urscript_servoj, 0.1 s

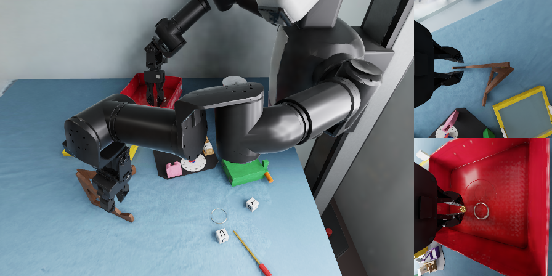R joints -108 -41 138 -75 123 -14 -46, 542 -273 15, 5 32 -95, -99 17 0, 20. L joints 75 142 69 -66 96 68 -7, 573 286 75, 19 -11 -98, -49 -87 0, 24. Camera 315 703 724, -1 -73 -68, -100 1 0
servoj([-1.8921, -0.7201, 2.4062, -1.3044, 2.1421, -0.2378, -0.8007]) # right
rq_move(201) # right
servoj([1.3115, 2.4704, 1.2097, -1.1485, 1.6696, 1.1888, -0.1299]) # left
rq_move(188) # left

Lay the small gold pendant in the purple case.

servoj([-1.8961, -0.7227, 2.4057, -1.3105, 2.1375, -0.2473, -0.7971]) # right
rq_move(255) # right
rq_move(187) # left
